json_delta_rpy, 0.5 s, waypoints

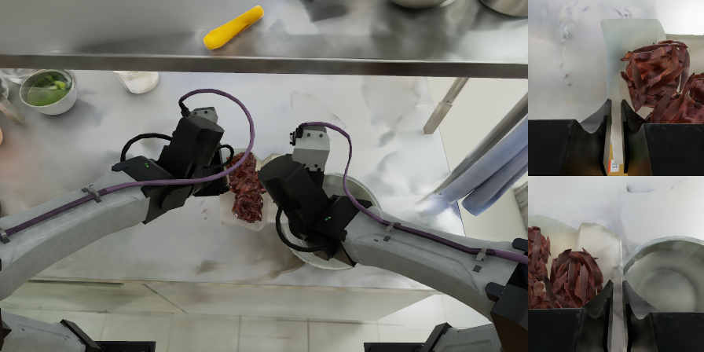R 327 -67 214, 84 3 -54, -2 -100 -9, 9. L 337 80 206, 64 -19 -75, -5 -98 21, 9. Camera -4 -19 843, 48 1 -88, 0 -100 -1

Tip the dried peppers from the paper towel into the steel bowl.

{"right": {"position": {"x": -27.9, "y": -103.0, "z": 0.0}, "rotation": {"roll": -4.5, "pitch": 1.2, "yaw": 11.3}, "grip": 0.00}, "left": {"position": {"x": -51.0, "y": -96.2, "z": 6.6}, "rotation": {"roll": 0.3, "pitch": 1.5, "yaw": 12.1}, "grip": 0.00}}
